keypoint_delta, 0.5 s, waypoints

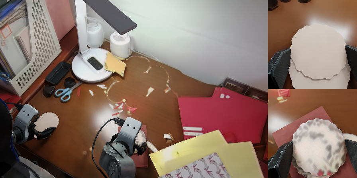R 2 737 323, 34 72 61, 88 -1 -47, 69. L -303 750 385, 45 62 64, 82 0 -58, 71. Camera 759, 0 82 58, 100 0 0

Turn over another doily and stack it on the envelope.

R508473510470495509494511501 L499490495495492505523497489
